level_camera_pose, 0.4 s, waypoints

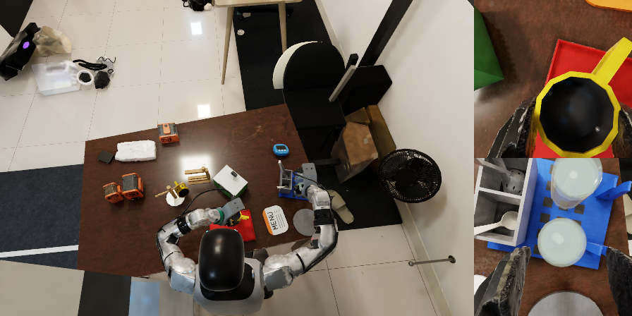R 276 1021 384, -1 85 52, 100 0 1, 57. L -22 1070 271, 58 78 22, 34 1 -94, 53. Camera 1135, -1 89 46, 100 1 0
R569755346499585552600500501057 L495767318558578522534501406053

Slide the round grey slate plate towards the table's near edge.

R573763322488590542598504519058 L492763323561569540559495420042
